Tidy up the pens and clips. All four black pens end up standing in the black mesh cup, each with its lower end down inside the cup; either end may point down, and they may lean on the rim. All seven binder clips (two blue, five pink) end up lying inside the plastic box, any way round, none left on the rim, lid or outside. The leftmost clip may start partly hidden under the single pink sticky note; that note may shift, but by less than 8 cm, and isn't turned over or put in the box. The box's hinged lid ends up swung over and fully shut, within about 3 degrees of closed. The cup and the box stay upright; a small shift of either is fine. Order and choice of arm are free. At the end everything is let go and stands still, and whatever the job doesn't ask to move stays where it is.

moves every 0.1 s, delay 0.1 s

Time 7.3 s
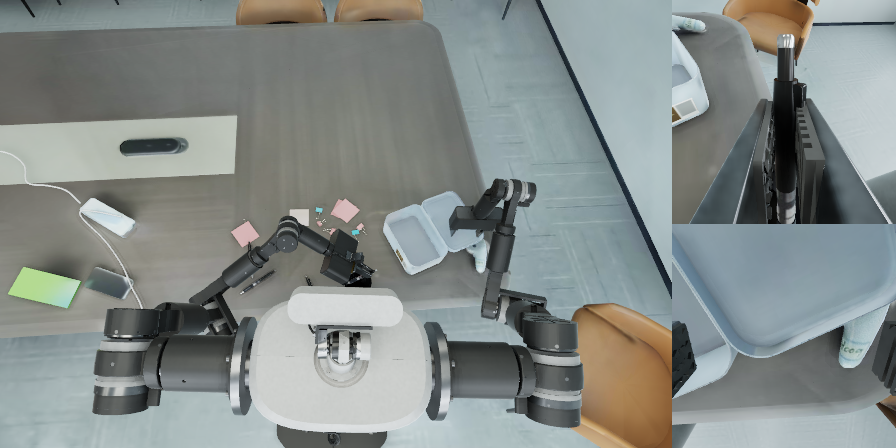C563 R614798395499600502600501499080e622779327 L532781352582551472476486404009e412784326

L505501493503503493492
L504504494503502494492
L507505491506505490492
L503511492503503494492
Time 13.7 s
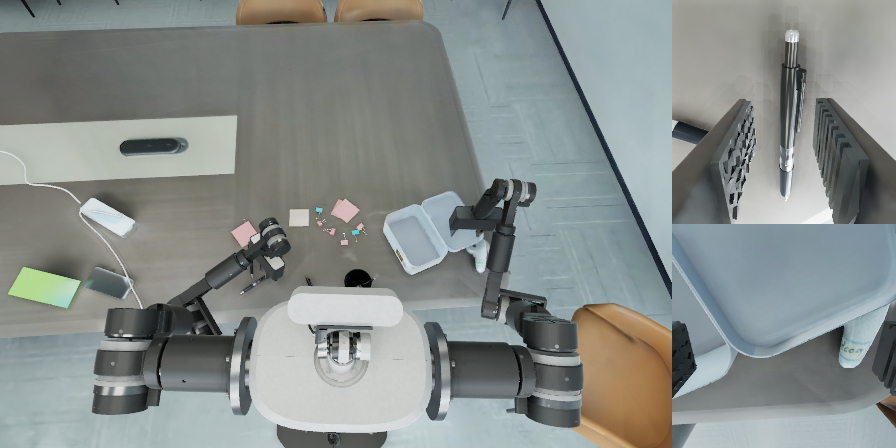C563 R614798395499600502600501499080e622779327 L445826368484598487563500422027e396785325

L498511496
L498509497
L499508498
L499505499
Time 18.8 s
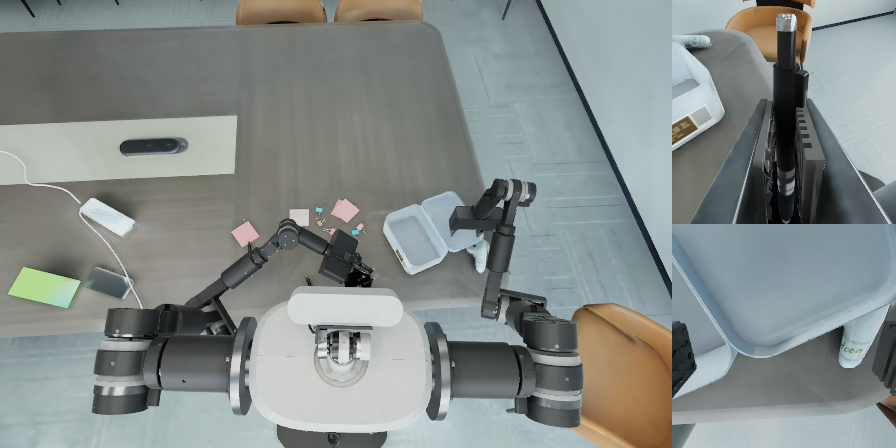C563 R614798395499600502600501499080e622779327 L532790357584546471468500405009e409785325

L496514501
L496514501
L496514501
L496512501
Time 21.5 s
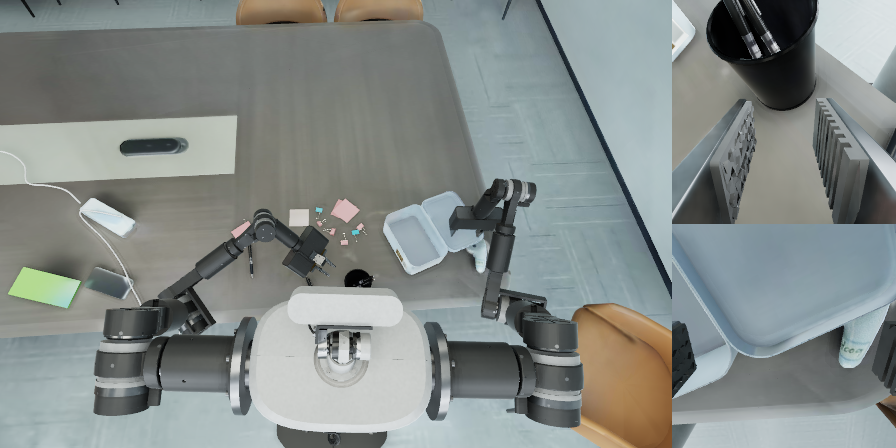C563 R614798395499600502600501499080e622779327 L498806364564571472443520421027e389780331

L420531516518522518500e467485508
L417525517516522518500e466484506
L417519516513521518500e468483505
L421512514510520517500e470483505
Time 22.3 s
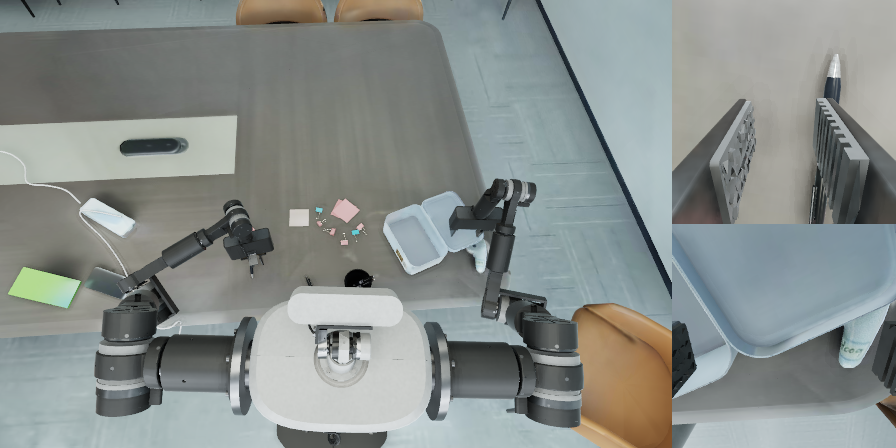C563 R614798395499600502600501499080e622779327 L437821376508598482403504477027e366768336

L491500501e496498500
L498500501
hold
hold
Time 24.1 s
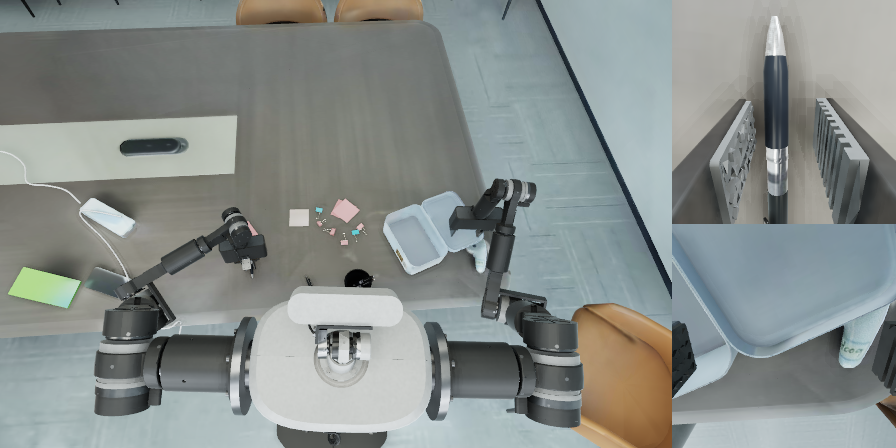C563 R614798395499600502600501499080e622779327 L431831376503598483402500481027e365771331

L500501500500500500473e505505497
L500500500500500500473e505505497
L502501499499500500488
L501501499500500500492
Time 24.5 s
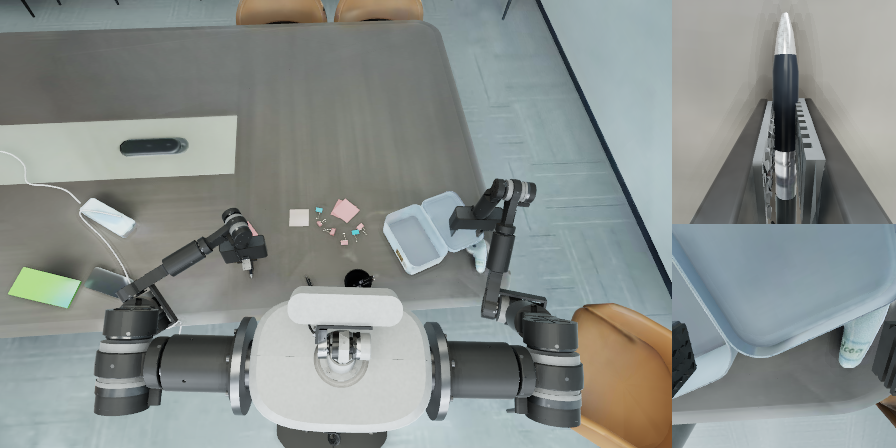C563 R614798395499600502600501499080e622779327 L431831376503599483402500481009e366772330

L504489500499498498492
L508478499496497496492
L519472497493494493492
L529468494491491490492
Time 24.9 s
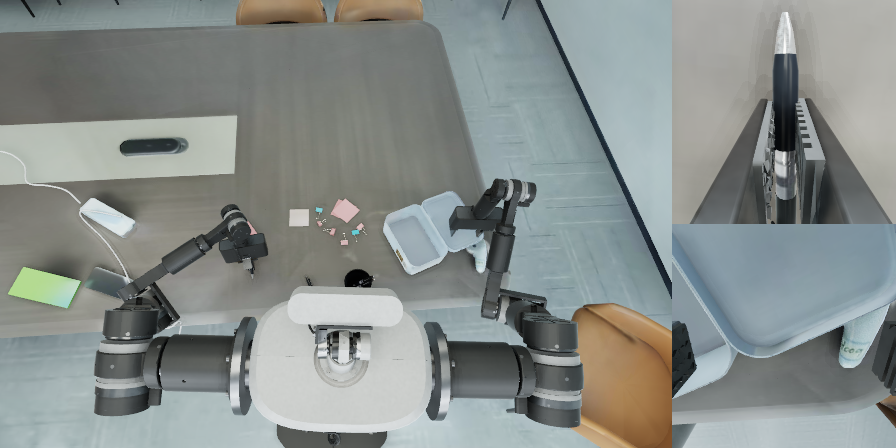C563 R614798395499600502600501499080e622779327 L434826374508597478403503478009e367772331

L535465493490490489492
L538463492490490489492
L539462492490491489492
L539462491489492490492
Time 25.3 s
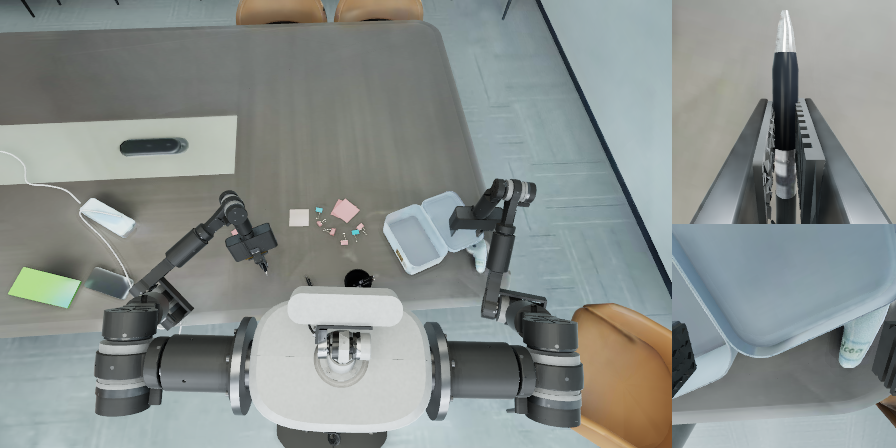C563 R614798395499600502600501499080e622779327 L448811369527590465409512462009e375773334

L539461491489492490492
L539461492488492490492
L538462492488492490492
L538462491488492490492e519500506
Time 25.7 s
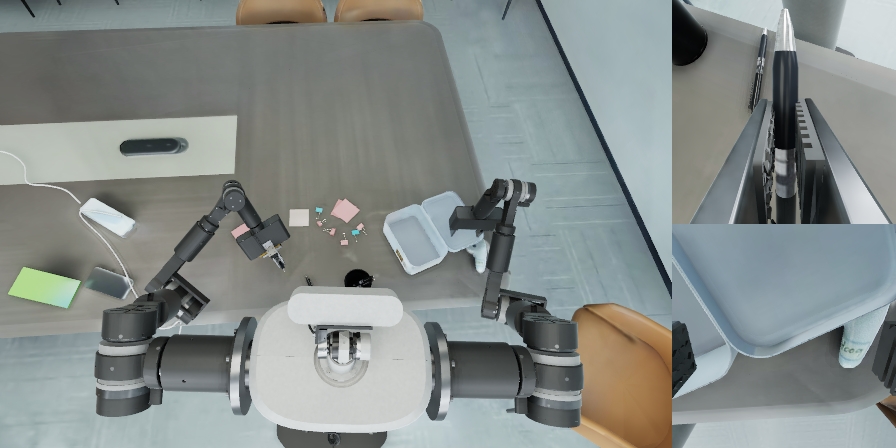C563 R614798395499600502600501499080e622779327 L464794365544577454417516447009e384774337

L536464491487493491492e518500505
L532467492487493491492
L519481496493496495492
L505496499
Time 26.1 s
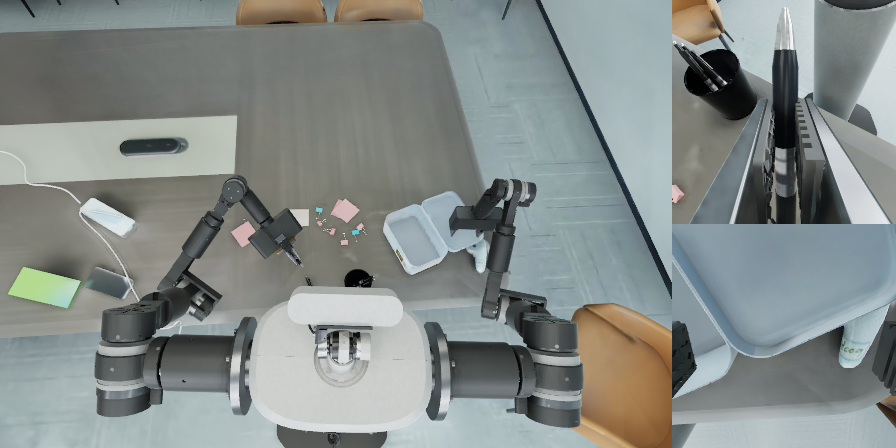C563 R614798395499600502600501499080e622779327 L478780361558562447425515436009e392775338

hold
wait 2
L513501497497499498492e507502499
L547503489490497493492e524508494
L583503479483495489492e543513489
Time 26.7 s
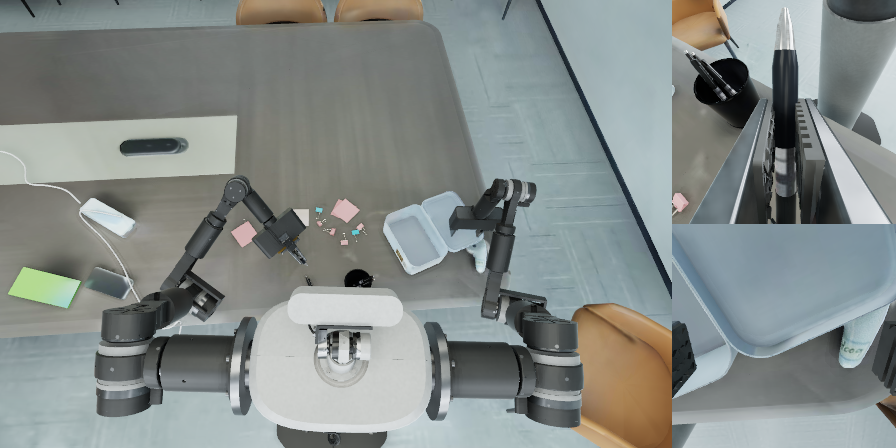C563 R614798395499600502600501499080e622779327 L484780361561557445427515434009e396776337

L604501470479494488492e556515484
L606497465478494489492e559512481
L590494468481495492492e552508482
L557494478488497495492e534503488
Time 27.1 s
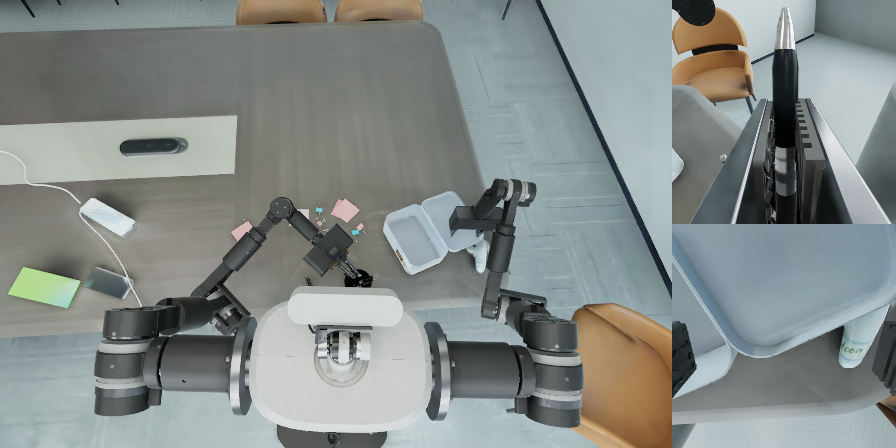C563 R614798395499600502600501499080e622779327 L525779349574529439436504423009e415781331

L523497489495500498492e514501495
L505499497
hold
hold
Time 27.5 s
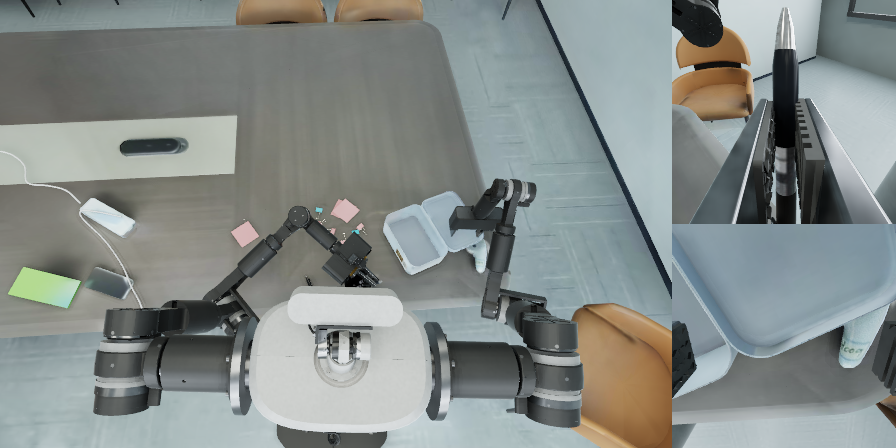C563 R614798395499600502600501499080e622779327 L535779344576522438437500422009e423781329

hold
L498505501
L496510503
L496512503e486498507
L496512503e484497509
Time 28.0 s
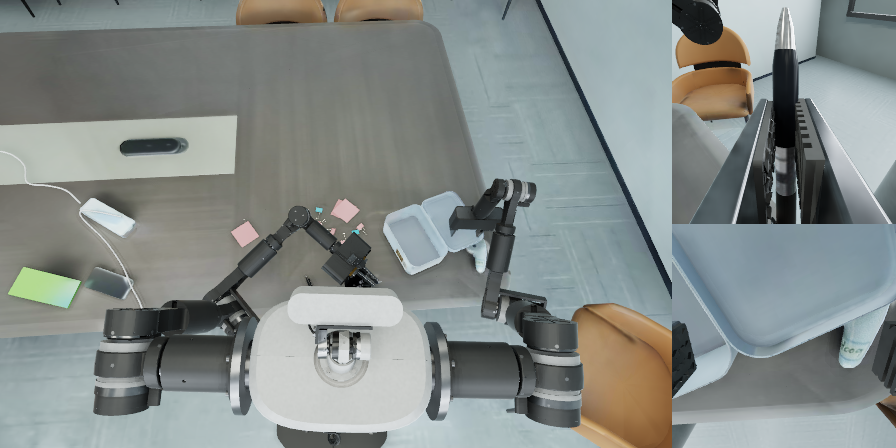C563 R614798395499600502600501499080e622779327 L535780345576521438437500423009e422781329

L494515504
L495513504
L496512503
L496512503e488497506
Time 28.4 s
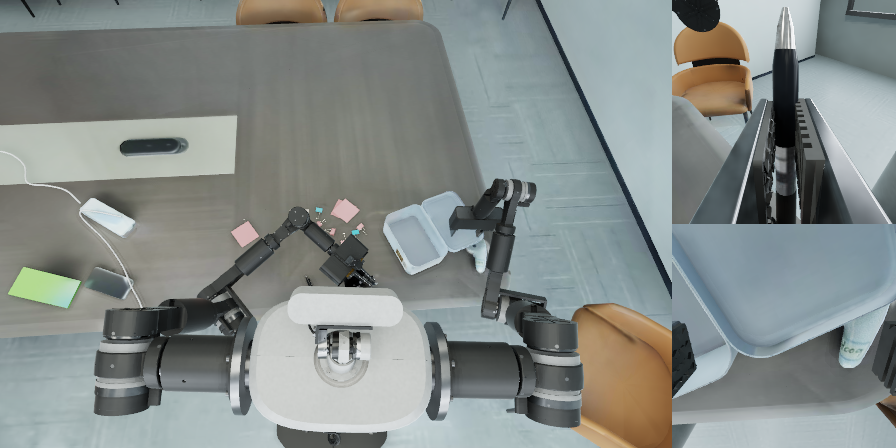C563 R614798395499600502600501499080e622779327 L533786346575522438437500423009e418781331

L496512503e487496508
L494514504
L495513504
L496512503
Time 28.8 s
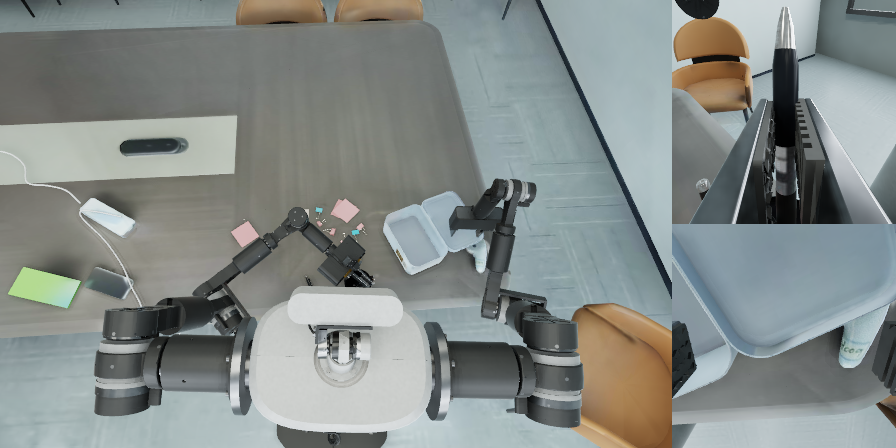C563 R614798395499600502600501499080e622779327 L532791347575522438437500423009e415780333

L496512503
L496512504e492497505
L496512504e491497506
L494513504
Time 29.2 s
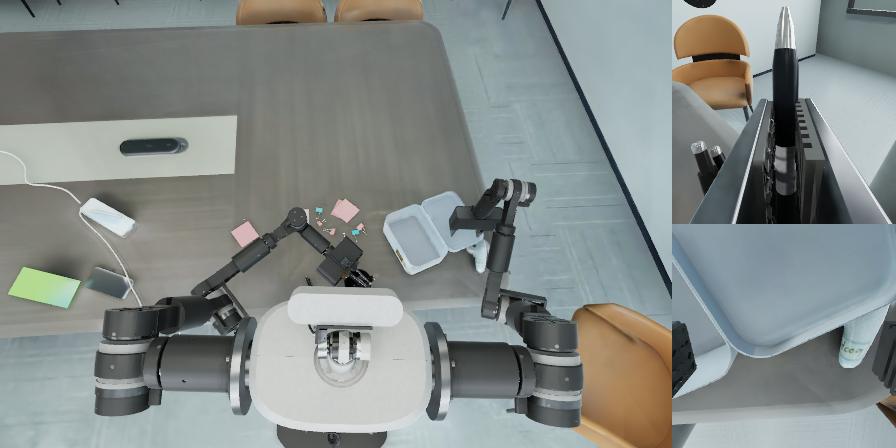C563 R614798395499600502600501499080e622779327 L530796349576521438437500423009e414779333

L496511503
L497509502
L498505501500499500519
L500501501500499500519
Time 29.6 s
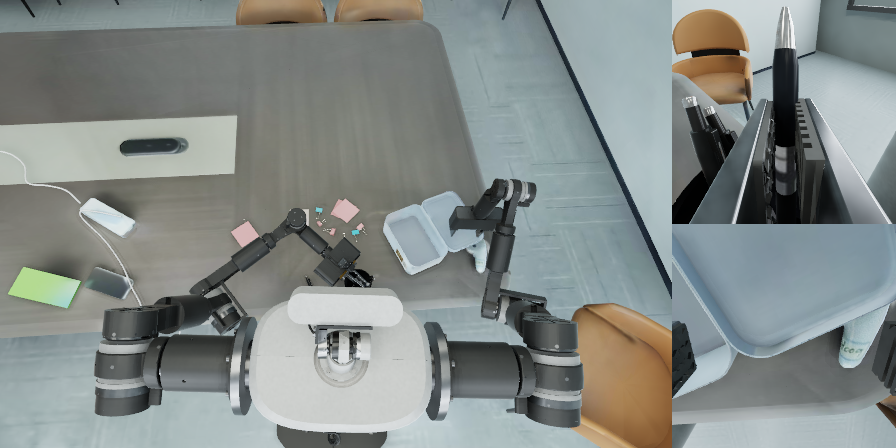C563 R614798395499600502600501499080e622779327 L529800350575522438437500423013e413779334

L500500500500500500510e497498503
Le497498504
hold
hold
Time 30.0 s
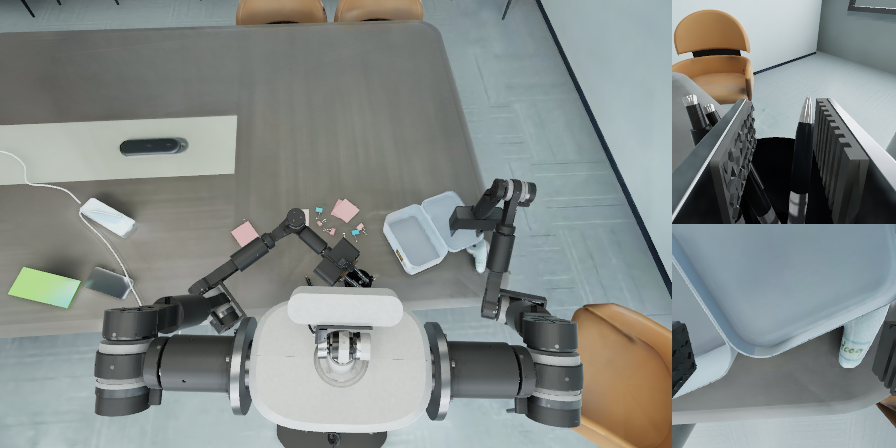C563 R614798395499600502600501499080e622779327 L528800350576522439437499422027e412779335

L493493505
L487486509
L477481506505501503500
L470479501509502506500
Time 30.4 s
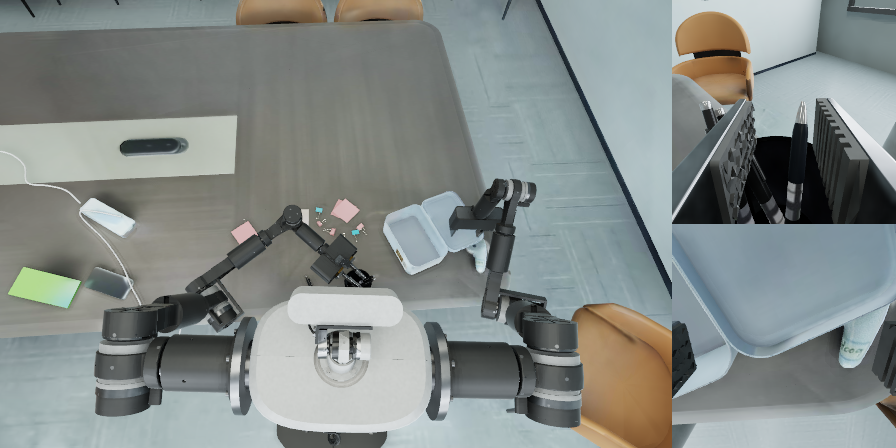C563 R614798395499600502600501499080e622779327 L525796352576523439437500422027e409778336

L465479496511502508500
L463479492513502509500
L478488494508502505500
L493498499
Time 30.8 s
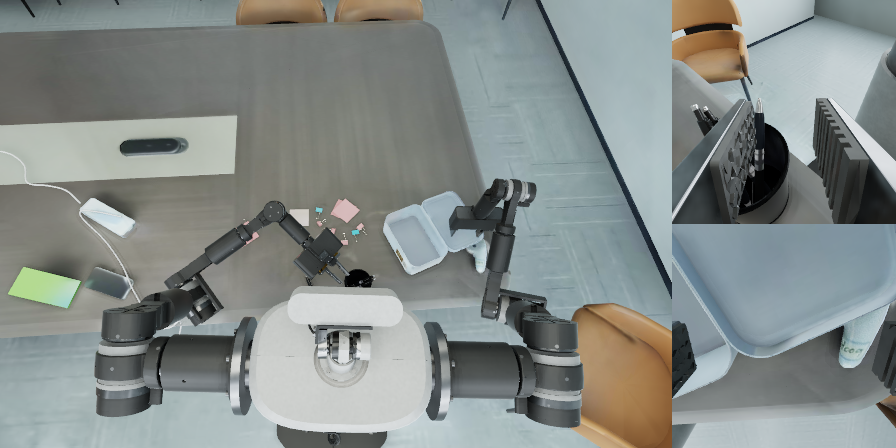C563 R614798395499600502600501499080e622779327 L512787351571540442435505424027e396775339

hold
hold
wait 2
L500502498501501501500e501500500
L499509495503502502500e504503498
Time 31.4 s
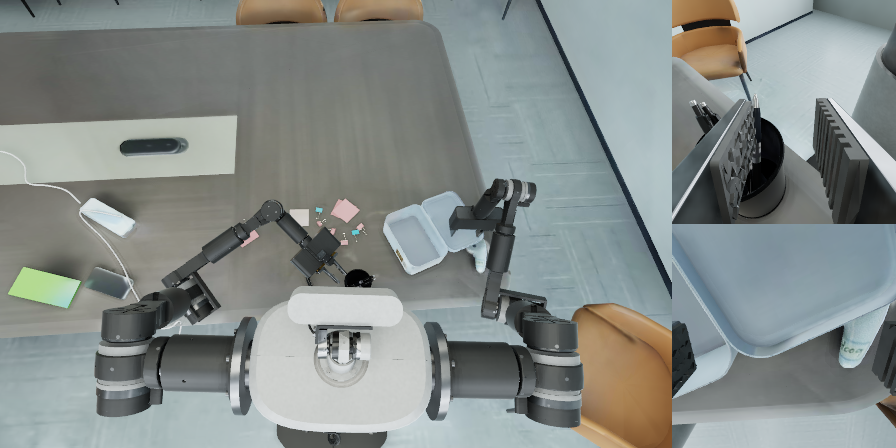C563 R614798395499600502600501499080e622779327 L510788351570542442434505425027e394774340

L498518491506504504500e507506494
L497525487509507506500e512509491
L496529485511508507500e516511489
L495533485512508508500e517512486
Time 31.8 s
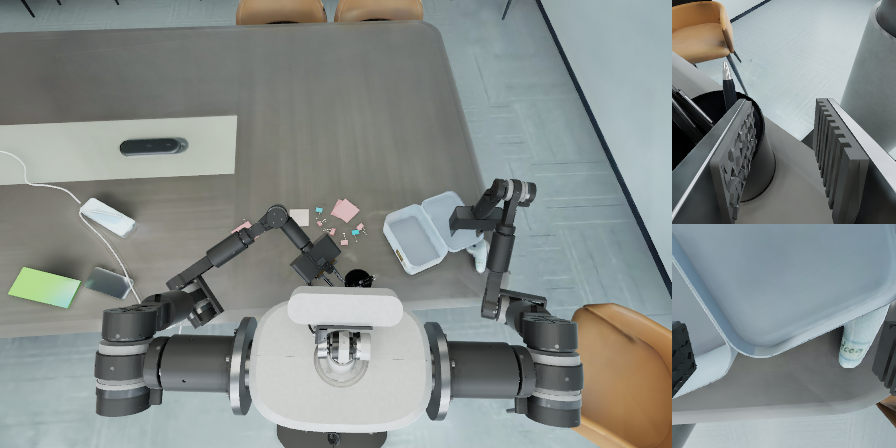C563 R614798395499600502600501499080e622779327 L508797347562554443428508431027e398777337

L493534487514509509500e520513484
L492532489515509511500e523513482
L492529492515508511500e524513480
L491525495515507511500e524513479
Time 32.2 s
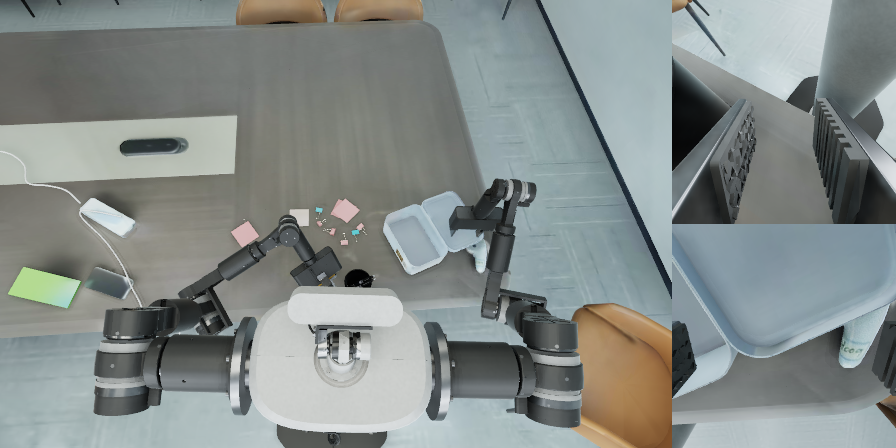C563 R614798395499600502600501499080e622779327 L504812344544575451418510443027e406782330

L490520498514506511500e524511479
L490514500513505511500e524510479
L489509502513503511500e524509479
L490504502512502510500e522507480
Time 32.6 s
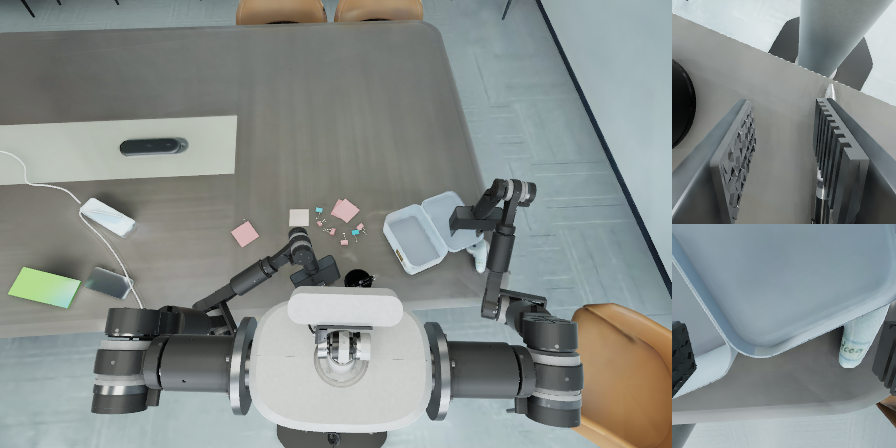C563 R614798395499600502600501499080e622779327 L497821345525591467413507452027e415786322

L491500502509501509500e519506482
L491498502508500508500e517504484
L493497501506499506500e513504486
L495497499504499504500e509503490
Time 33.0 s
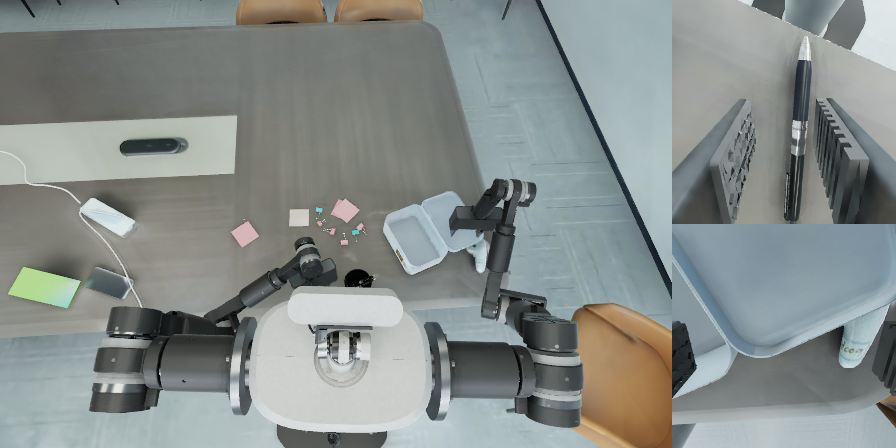C563 R614798395499600502600501499080e622779327 L492821347511598481412501453027e422789315

L497498499502500502500e505501494
Le502501497
hold
hold
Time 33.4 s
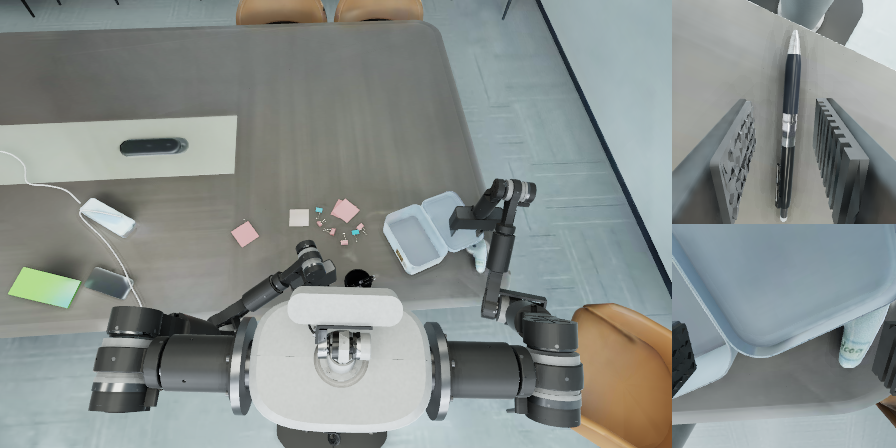C563 R614798395499600502600501499080e622779327 L491820347508598484412500453027e425789312

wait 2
L500505499500501500500
L500509498500503500500
L499511496500504500500
L498511496500504500500
L498511497500503501500
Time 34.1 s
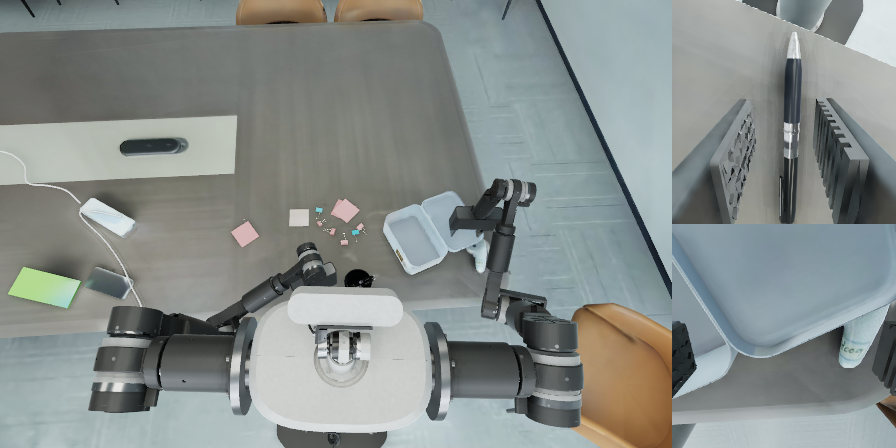C563 R614798395499600502600501499080e622779327 L491823346508598484410501457027e423790311

L499511497500503501500
L499512497
L499512498e501504490
L500510498e503503489
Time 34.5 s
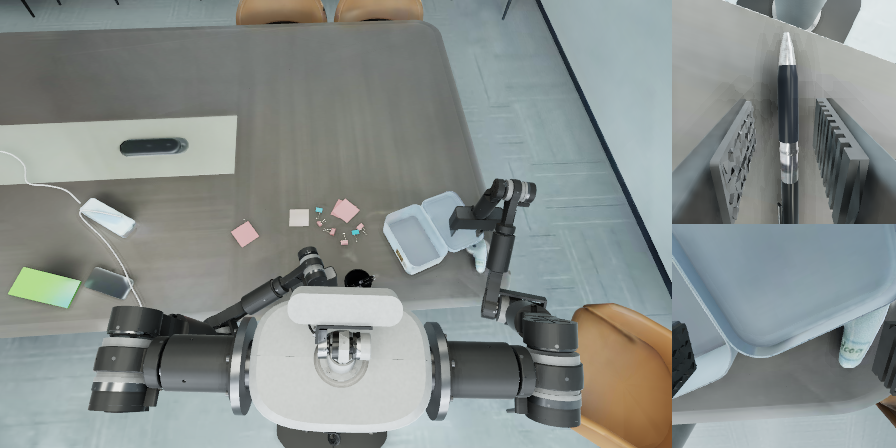C563 R614798395499600502600501499080e622779327 L491828345507598484408500461027e422790310

L501508497
L500505499
L499503499
L500501499500500500473
